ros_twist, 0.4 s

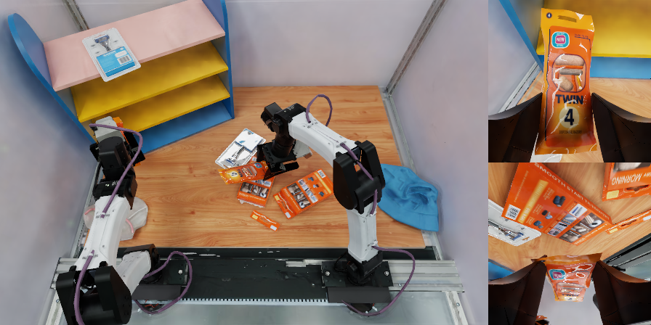R 312 -34 107, -7 16 -98, -94 -35 1, 63. L 319 405 209, 82 45 -37, 48 -88 0, 65. Camera -159 2 961, 50 3 -86, 1 -100 -3

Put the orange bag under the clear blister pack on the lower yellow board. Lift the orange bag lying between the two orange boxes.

right_twist: {linear: {x: 0.000, y: 0.000, z: 0.000}, angular: {x: 0.00, y: 0.00, z: 0.00}}
right_gripper: {position: 0.022}
left_twist: {linear: {x: 0.155, y: 0.076, z: -0.034}, angular: {x: 0.01, y: 0.00, z: 0.01}}
left_gripper: {position: 0.024}
